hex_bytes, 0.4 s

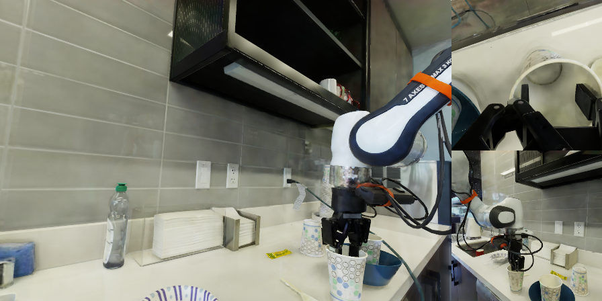R 298 192 541, -1 100 2, -91 0 -41, 51. Camera 289, -1 -8 100, 100 -7 0

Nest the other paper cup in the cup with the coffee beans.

7B47A25107F57E77FA639
